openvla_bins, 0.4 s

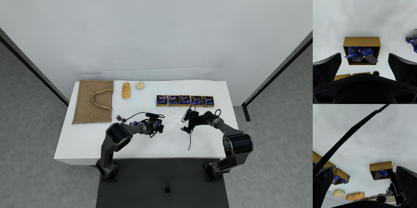R 195 123 1078, -43 20 88, -49 77 -41, 99. L -22 155 1141, 9 8 99, -97 -22 11, 98. Camera 1141, 0 -48 -88

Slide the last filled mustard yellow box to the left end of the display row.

128 128 128 128 128 128 254 130 139 152 130 129 130 255
